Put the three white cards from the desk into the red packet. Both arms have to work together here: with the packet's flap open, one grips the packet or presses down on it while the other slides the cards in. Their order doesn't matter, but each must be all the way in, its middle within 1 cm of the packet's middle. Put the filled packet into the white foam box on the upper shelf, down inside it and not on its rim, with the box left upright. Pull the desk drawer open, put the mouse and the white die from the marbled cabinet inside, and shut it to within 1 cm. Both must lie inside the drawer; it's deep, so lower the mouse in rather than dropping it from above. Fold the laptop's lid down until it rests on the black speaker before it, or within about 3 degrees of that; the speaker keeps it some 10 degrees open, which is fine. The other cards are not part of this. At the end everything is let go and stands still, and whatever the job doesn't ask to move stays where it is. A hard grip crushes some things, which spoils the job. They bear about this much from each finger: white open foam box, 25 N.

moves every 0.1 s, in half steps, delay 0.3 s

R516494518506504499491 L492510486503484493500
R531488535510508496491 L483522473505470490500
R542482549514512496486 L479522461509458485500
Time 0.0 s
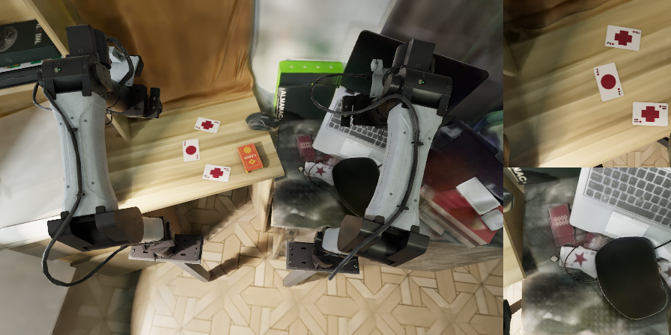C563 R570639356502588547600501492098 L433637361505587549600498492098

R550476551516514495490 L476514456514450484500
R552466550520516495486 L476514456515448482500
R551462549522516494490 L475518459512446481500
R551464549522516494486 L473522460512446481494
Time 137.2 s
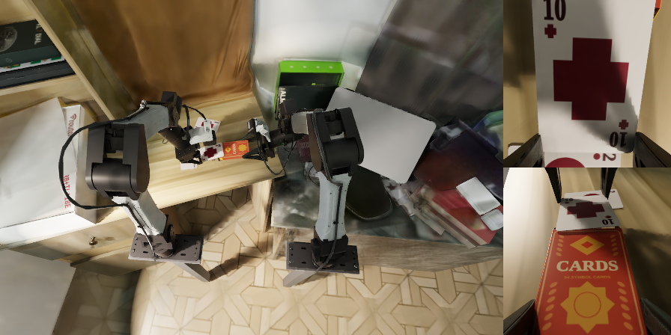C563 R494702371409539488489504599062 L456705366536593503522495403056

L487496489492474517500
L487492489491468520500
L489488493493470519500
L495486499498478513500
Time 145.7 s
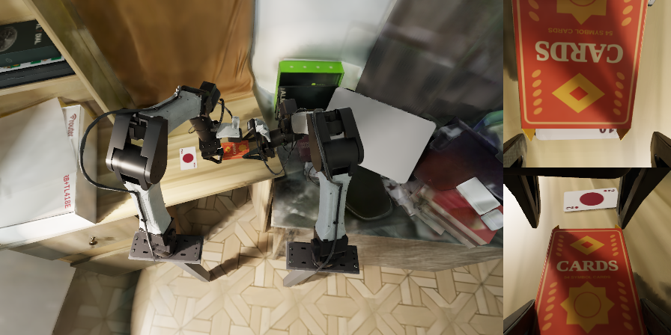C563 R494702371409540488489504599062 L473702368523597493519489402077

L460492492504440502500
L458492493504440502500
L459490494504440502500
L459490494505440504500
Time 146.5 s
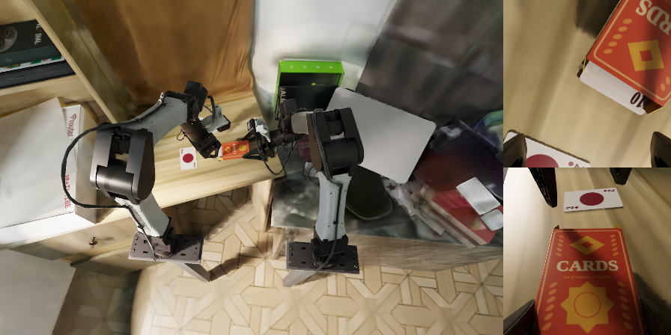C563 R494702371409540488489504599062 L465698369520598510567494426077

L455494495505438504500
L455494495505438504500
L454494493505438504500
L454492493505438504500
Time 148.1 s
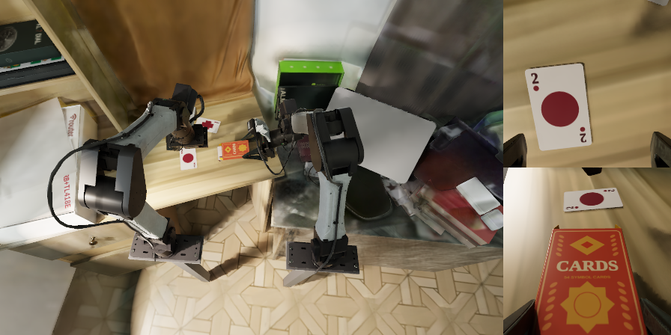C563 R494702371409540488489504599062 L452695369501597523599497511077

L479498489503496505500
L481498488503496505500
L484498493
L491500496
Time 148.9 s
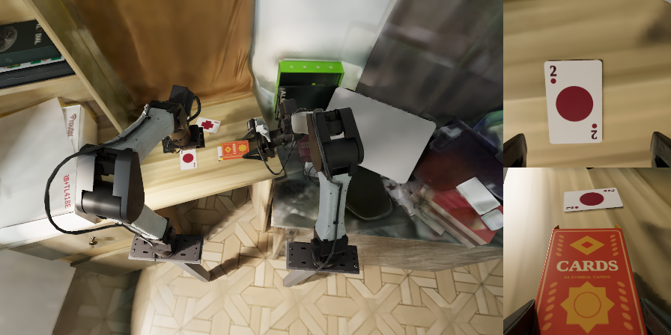C563 R494702371409540488489504599062 L450695367497597524599499516077

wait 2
L499514487
L497528472
L494540459
L496542458
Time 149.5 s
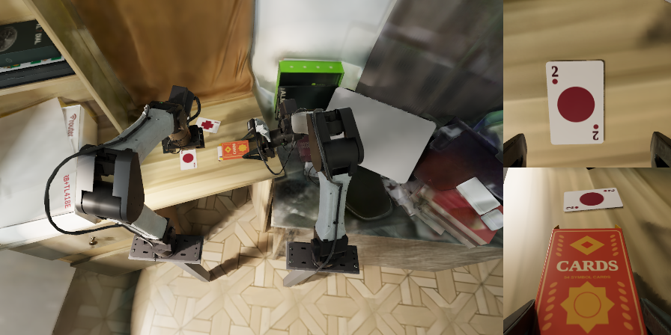C563 R494702371409540488489504599062 L449696368497597525599499516077

L496544463
L497546464
L499548475
L501550486
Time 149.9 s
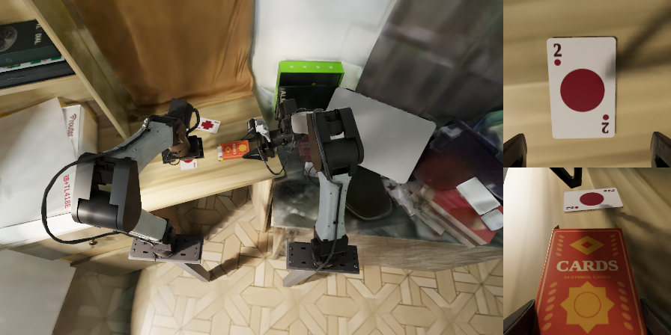C563 R494702371409540488489504599062 L448703361497597526599499516077

L501544495
L502542492494500501500
L501534490489500502495
L501524490491500501495
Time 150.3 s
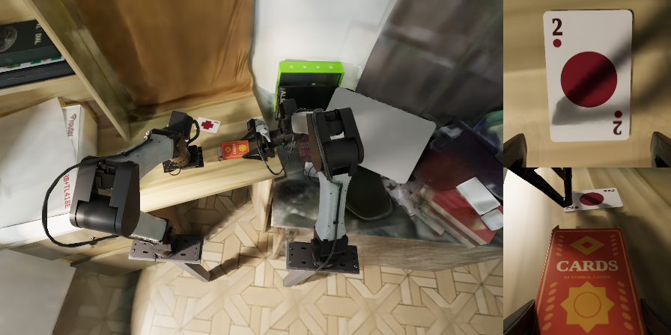C563 R494702371409540488489504599062 L448709359498596528599498516077

L503516493494500501493
L501514495494500501493
L501514495494500501493
L503512493494500501493
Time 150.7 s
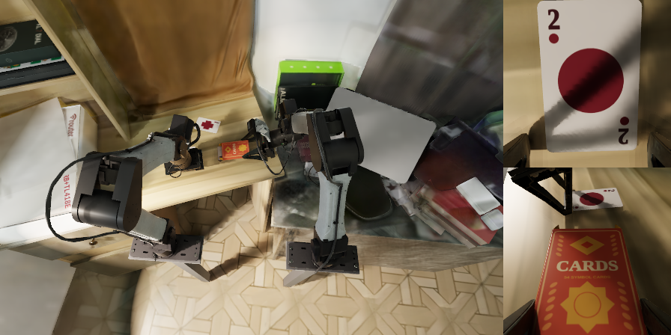C563 R494702371409540488489504599062 L448712358497596527599498516071

L502510496496500500493
L502508496497500499493
L504508495495500499493
L504508495495500499493
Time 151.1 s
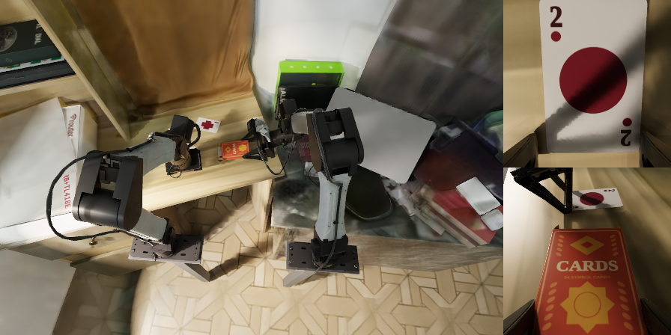C563 R494702371409540488489504599062 L447712358496596526599499517061

L504508495495500499493
L504508495495500499493
L504508495495500499495
L504508495495500499495
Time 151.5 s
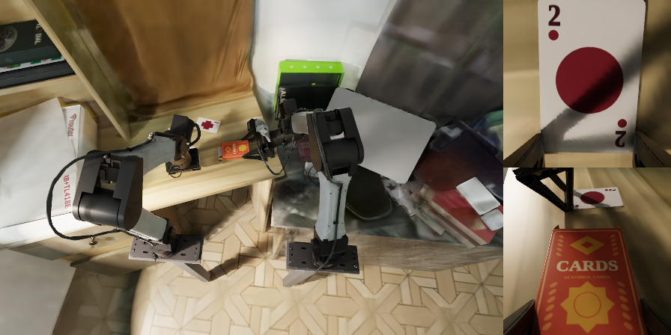C563 R494702371409540488489504599062 L447712359496596526598499517055

L504502500499500498506
L505496504
L506488506501502497500
L506480510503502498500
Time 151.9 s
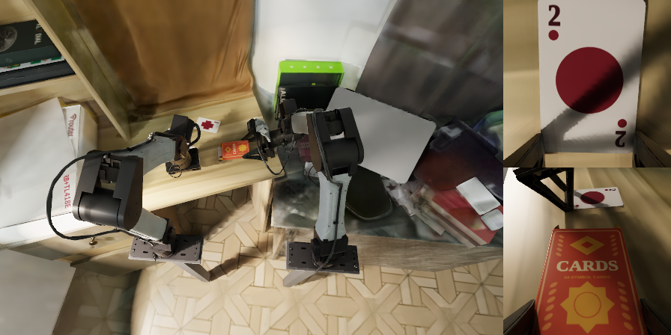C563 R494702371409540488489504599062 L447712359496596526598499518055

L507468512
L508458514505502497500
L509442518505506497500
L512426523507510496500
L513432532511524495500
L514446531514540492500
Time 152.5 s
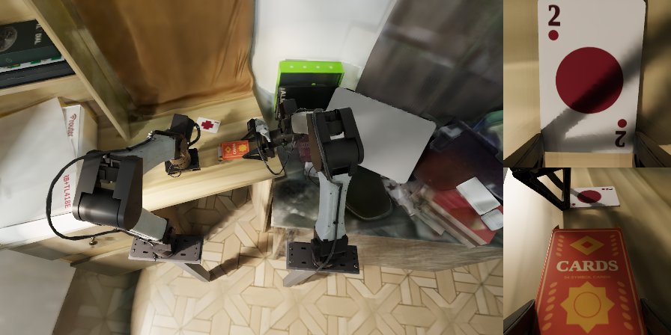C563 R494702371409540488489504599062 L447711356495598521598501518055

L515462524510552494500
L514466519509558492500
L515466521509562492500
L516464523511562491500
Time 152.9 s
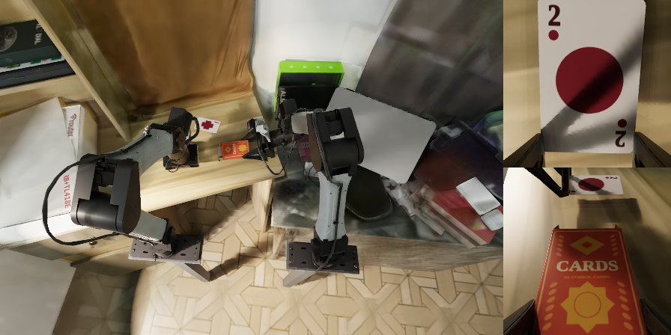C563 R494702371409540488489504599062 L447706358498597523600500505055

L517464525511564491500
L519466524511564491500
L518468522511566491500
L518472522509566492500
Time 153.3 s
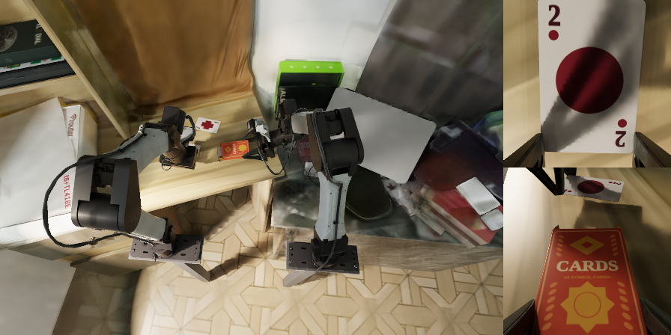C563 R494702371409540488489504599062 L447705359507597521598498479055

L517476520506564491500
L518476522508564490500
L518476522508564490500
L518474522510564489500
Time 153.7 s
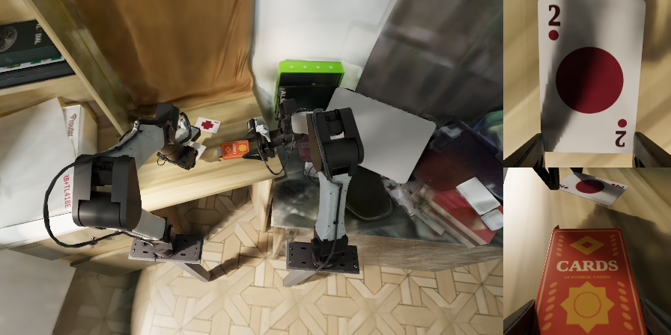C563 R494702371409540488489504599062 L448704359515597518587496452055

L518476522510564489500
L517476520510564489500
L517478520510564489500
L517478520512564488500
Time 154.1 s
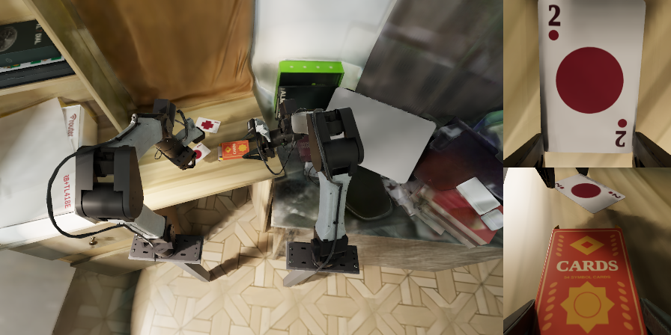C563 R494702371409540488489504599062 L449704360522597511570493429055

L518482522513548490500
L521486522513534490500
L523488519508522490500
L526490519508516490500
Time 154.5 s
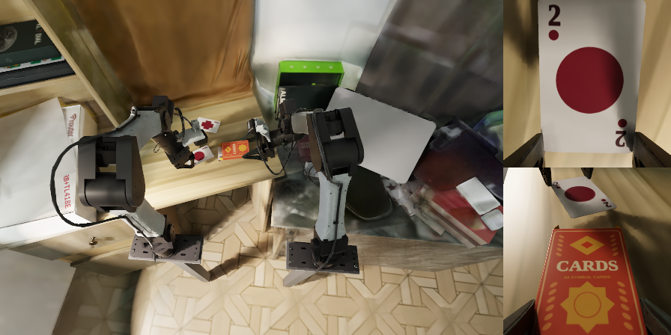C563 R494702371409540488489504599062 L449704361526596505548492413055

L527490521508514490500
L524488520509512492500
L521486520506508491500
L519482519506506491500
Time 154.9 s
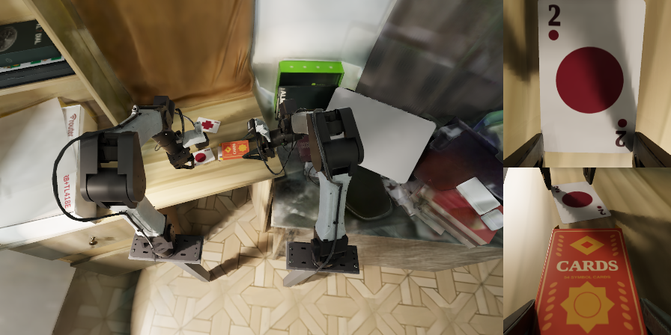C563 R494702371409540488489504599062 L450705361527596503542491410055

L518482517508506490500
L519480519509506492500
L519480519509506492500
L515482517507506493500
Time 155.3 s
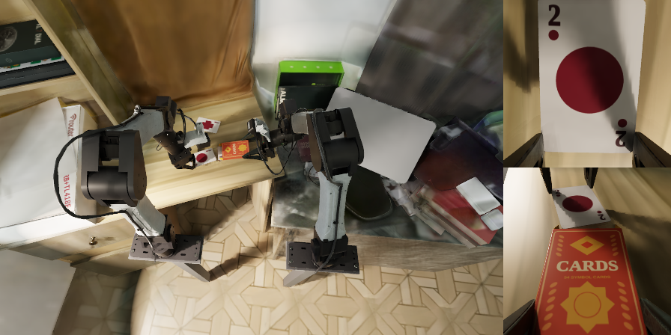C563 R494702371409540488489504599062 L451706361527596502541491409055

L509486511506504494500
L506492506
L501496502
L499496503
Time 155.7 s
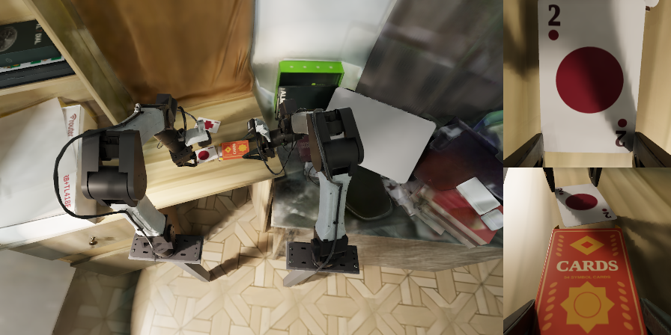C563 R494702371409540488489504599062 L453704363530595505538492408055

hold
hold
hold
hold
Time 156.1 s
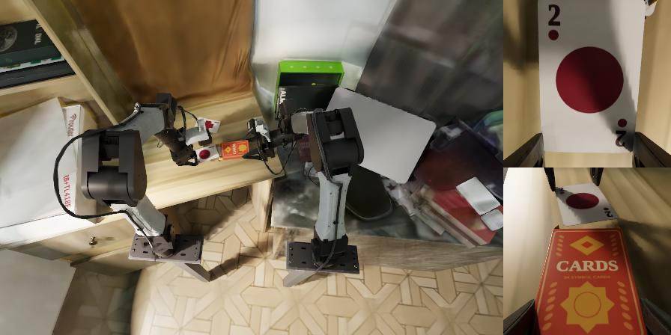C563 R494702371409540488489504599062 L453703363531595505537493408055

L503502498500494500508
L511506498500490500500
L517506497500490500500
L521506492496492500500
L519508486494494501500
L516506488496494500500
L509506485497494502500
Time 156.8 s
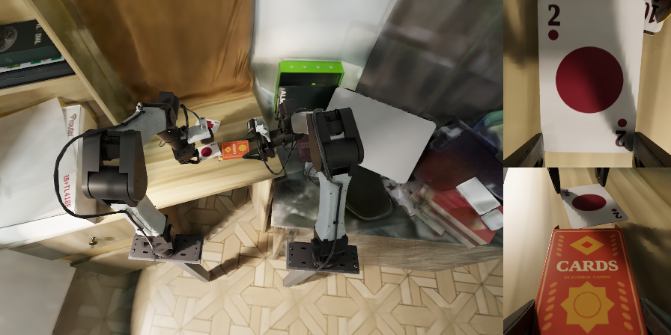C563 R494702371409540488489504599062 L456703365532595507539494408055

L504506479497494502500
L500506474497494502500
L498508471497496502500
L498510473
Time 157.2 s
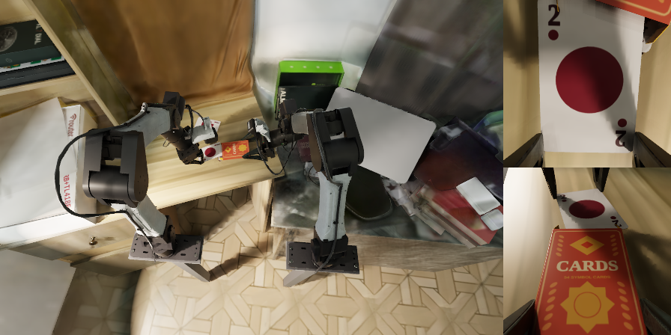C563 R494702371409540488489504599062 L458703365532595507540493408055

L497510476497500502500
L497510480497504502500
L498510485497508502500
L498510489497512502500
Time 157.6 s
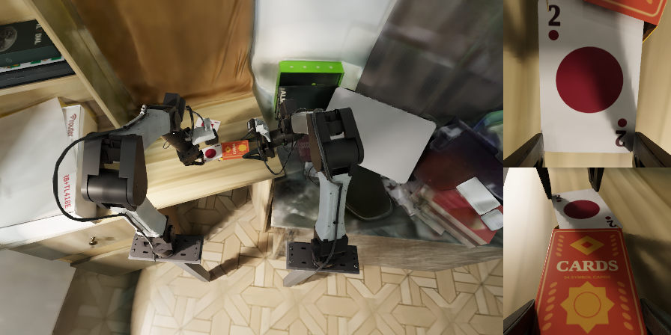C563 R494702371409540488489504599062 L458703363532594507540494409055

L498510492497516502500
L498510497497518502500
L499510503497518502500
L499512505496518500500
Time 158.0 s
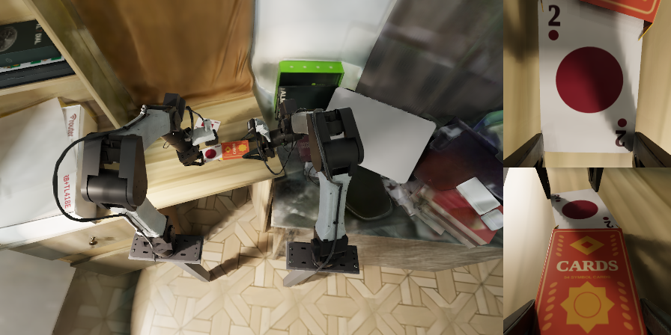C563 R494702371409540488489504599062 L458703363532595507536494407055

L500512507497518499500
L501512506497518499500
L505510504497518499500
L504510502496514500500
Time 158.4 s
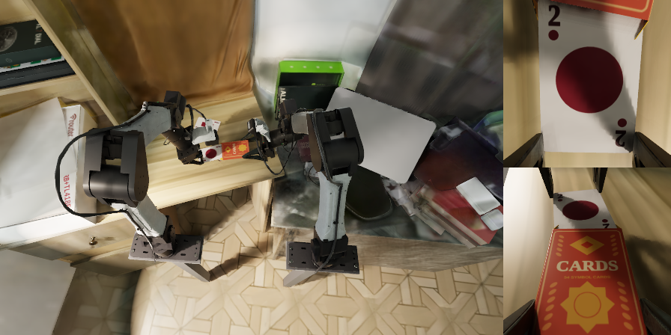C563 R494702371409540488489504599062 L459703365532595504527495404055

L501510497496508500500
L500510496496504500500
L500510493
L500510493493500500500
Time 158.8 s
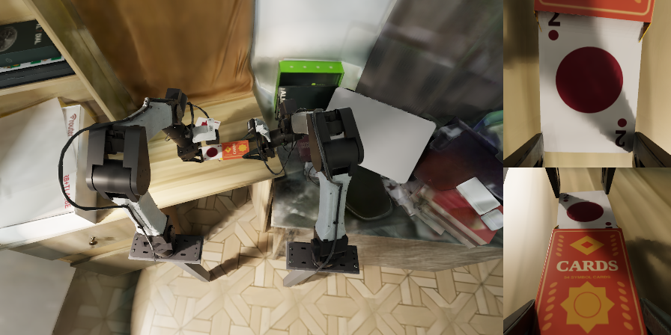C563 R494702371409540488489504599062 L459703366532595503520496402055

L500510493493500500500
L500508496
L500506496
hold
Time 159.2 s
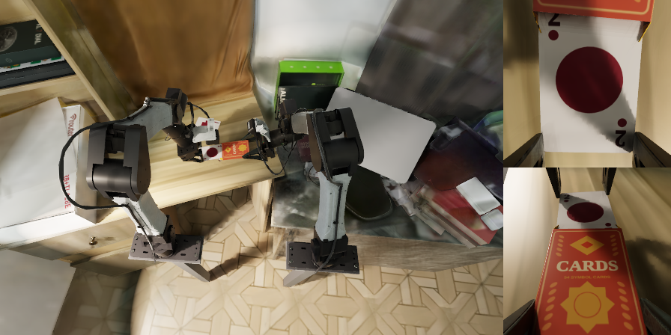C563 R494702371409540488489504599062 L459703366532595502519495402055

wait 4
L505500504500504500500
L511500510500508500500
L517498513502510499500
L526498512503510501500
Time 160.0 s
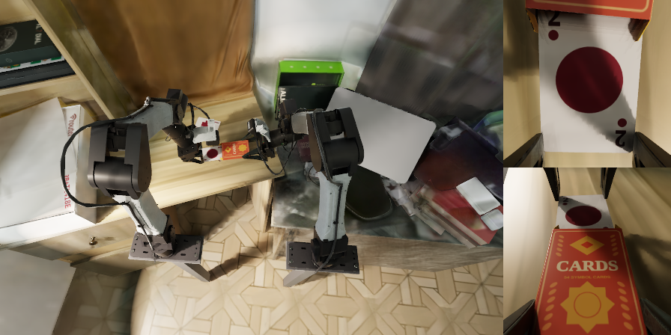C563 R494702371409540488489504599062 L459704366532595500519494402055

L531496509503508501500
L534496510
L533498508
L532498506
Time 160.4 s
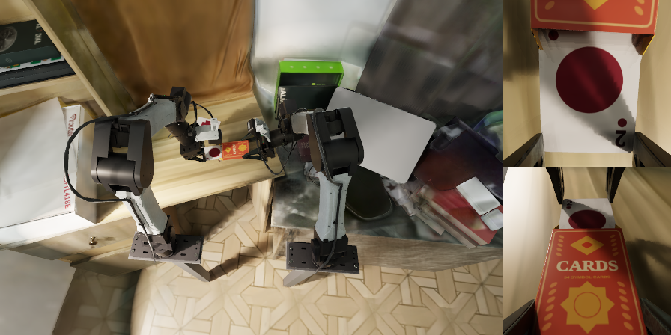C563 R494702371409540488489504599062 L462704368532595499514494401055

L531498505
L532498506
L536498506
L539498507
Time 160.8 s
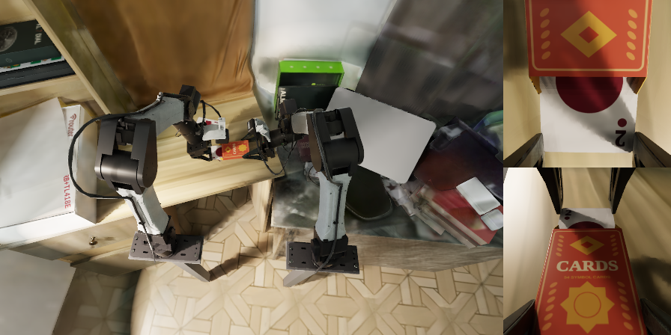C563 R494702371409540488489504599062 L467704368533595498511494401055

L528500504
L514500503
L505502504
L502502503
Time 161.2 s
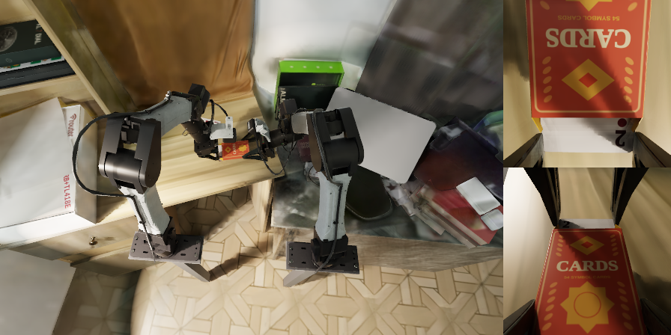C563 R494702371409540488489504599062 L473703369533594498512494401055

L502502503501498502523
L502500503503498501523
L500500504503498501512
L499502503
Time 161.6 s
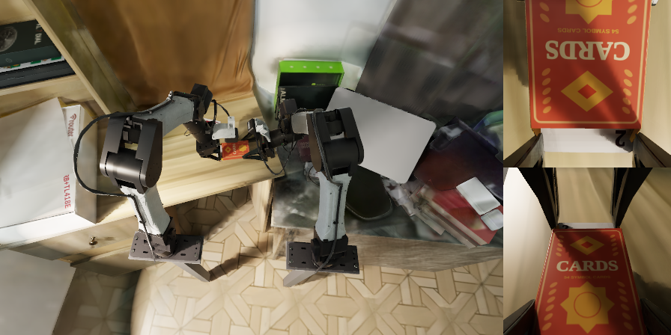C563 R494702371409540488489504599062 L473703368533594498512493401066

L491482501
L483462499
L478460502498484504500
L476464507497470507500
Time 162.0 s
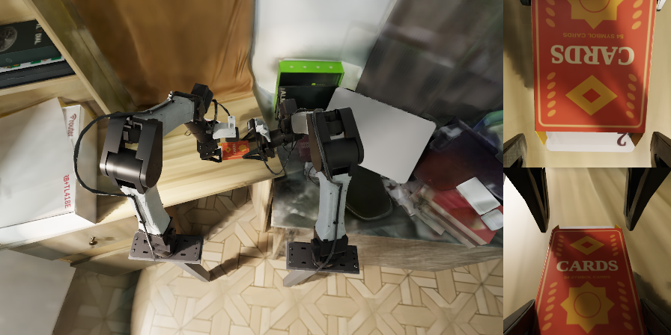C563 R494702371409540488489504599062 L474703369533594499513494401077

L472470508495456508500
L469470510495448510500
L469468514493444511500
L470468520493442511500
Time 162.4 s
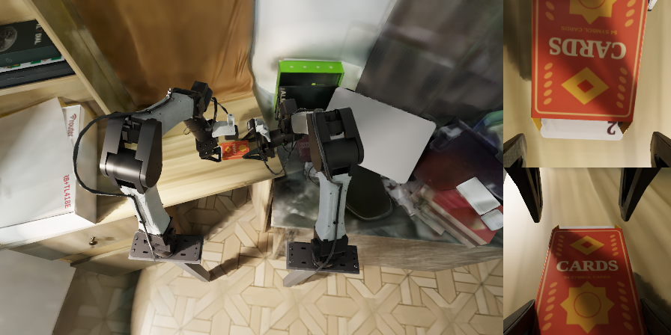C563 R494702371409540488489504599062 L472701368530595496522488403077

L475472525498440508500
L476480522500438507500
L478484518500438507500
L480482521504438507500
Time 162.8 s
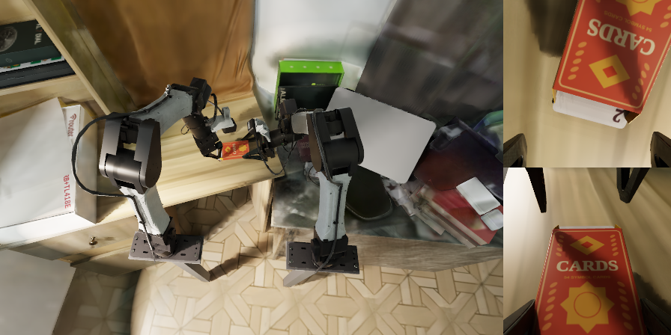C563 R494702371409540488489504599062 L470698370526596498547485413077

L483482522504438507500
L483480522504438507500
L484480524506438506500
L488480526506438506500
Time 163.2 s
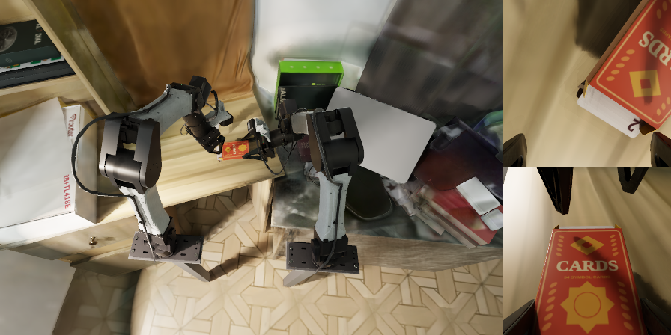C563 R494702371409540488489504599062 L469698372523597503571486431077

L491478527506438506500
L491478531507438507500
L491480536509438506500
L490486534507438507500
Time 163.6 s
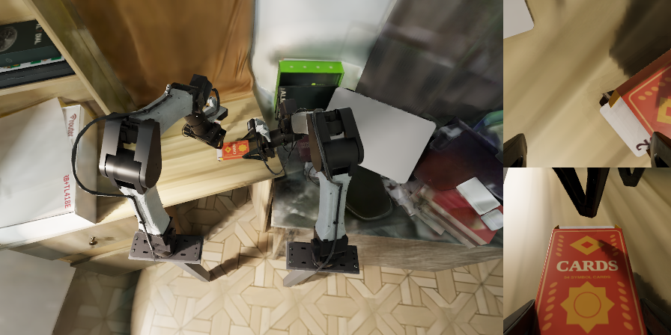C563 R494702371409540488489504599062 L468698375518598508589488455077

L488490531504438507500
L488496531502438508500
L487498532502438508500
L487498529501440509500
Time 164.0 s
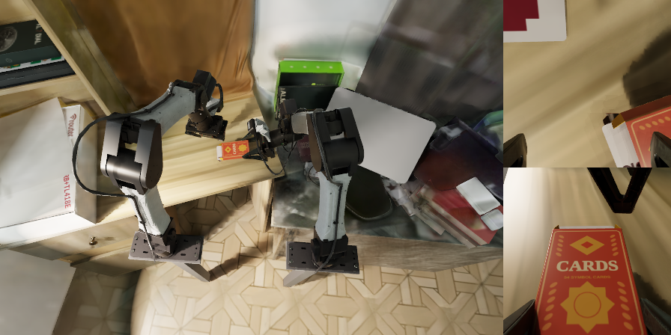C563 R494702371409540488489504599062 L469696380513598515598490482077

L486496527502440511500
L485496525502438511500
L483496527502438511500
L483498527502438511500
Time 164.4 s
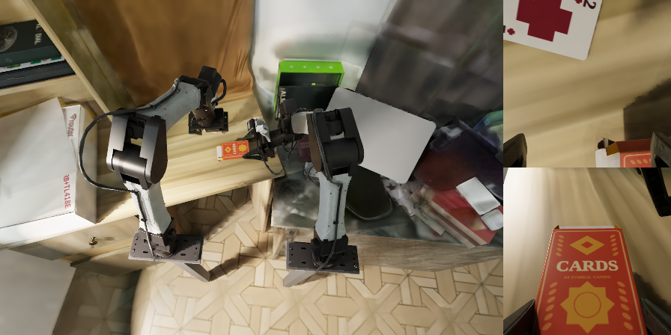C563 R494702371409540488489504599062 L469696384506598518599492511077

L483498527504438510500
L483498527504438510500
L483496527504438510500
L484496528504438510500
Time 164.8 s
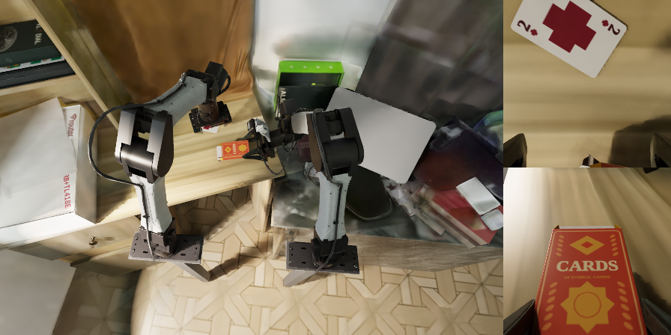C563 R494702371409540488489504599062 L469696388498598518592495539077

L484498528504438510500
L483498527505440511500
L485498525505440511500
L485498525505440511500
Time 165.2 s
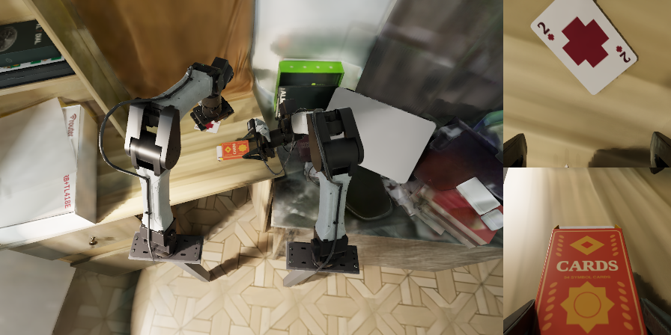C563 R494702371409540488489504599062 L469695393490598515577498564077

L486498520504456510500
L485498518504460510500
L484498517504460510500
L484498517504462510500
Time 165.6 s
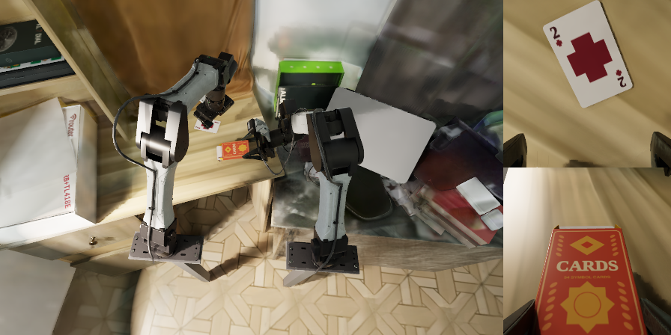C563 R494702371409540488489504599062 L469695397484598512556499583077

L484502517504460510500
L484500517502460511500
L484500517502462511500
L484502512504472510500
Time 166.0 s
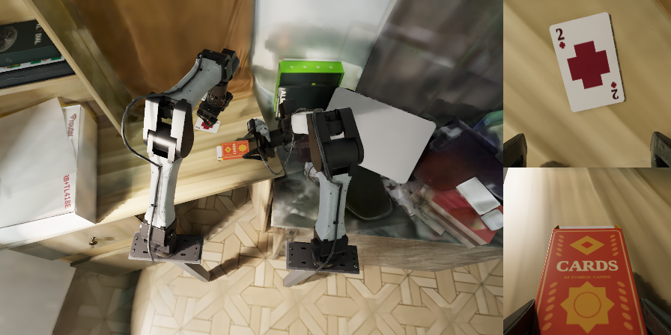C563 R494702371409540488489504599062 L469695399481598509540500592077

L484502508504484510500
L483500503502492508500
L483500503501496509500
L484502500500498507500
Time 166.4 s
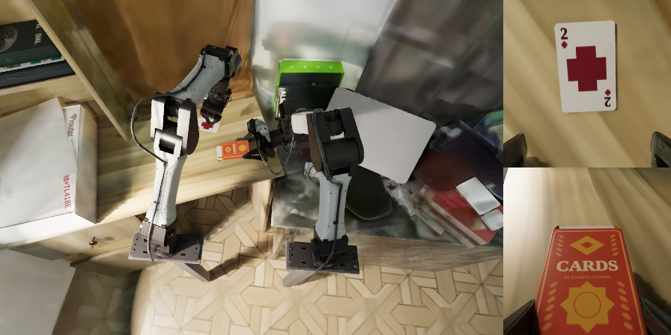C563 R494702371409540488489504599062 L469695401478597506526500597077

L484502500500498507500
L486502499500500507500
L487502498499500505500
L492504498
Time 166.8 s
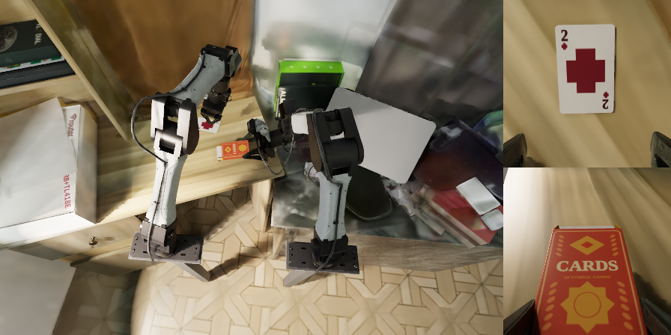C563 R494702371409540488489504599062 L469694401477597507525499597077

L496504498
L499504498
hold
hold
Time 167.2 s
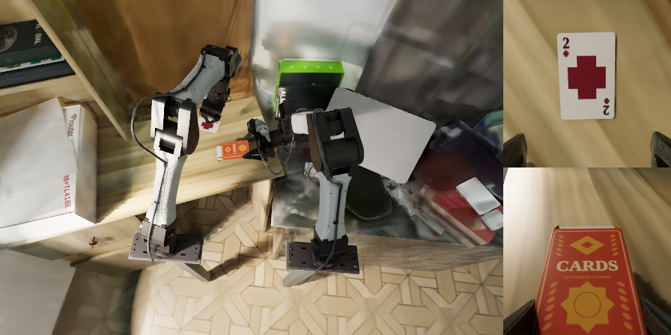C563 R494702371409540488489504599062 L468694401475597507525500597077

hold
L504522495
L509544495
L508562490
L510564489
L510562489
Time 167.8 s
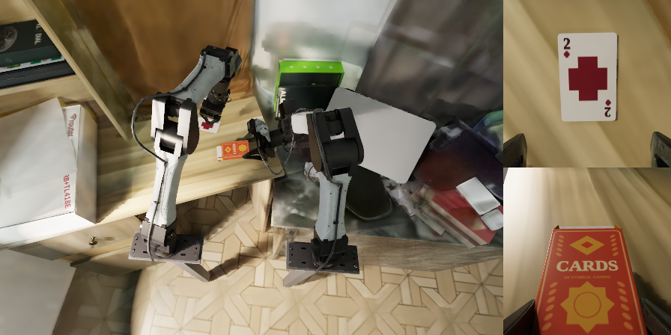C563 R494702371409540488489504599062 L468698401475597506525500597077

L510560489
L508554490
L505548490
L506530491497498499495
